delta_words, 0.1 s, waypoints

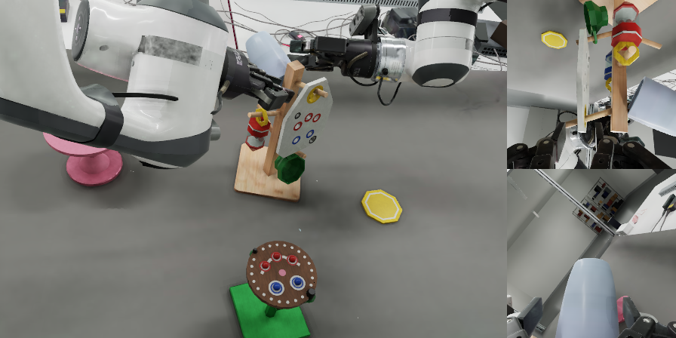R 139 475 723, -99 11 7, 13 76 64, 85. L 110 442 567, 75 49 45, -55 8 83, 34. Camera 787, 11 75 65, 99 -14 0

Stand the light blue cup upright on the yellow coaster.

R left 4 down 9 near 3 tipnear 2 cw 1 tipright 2 open 1 L left 18 up 10 near 18 tipnear 1 open 1
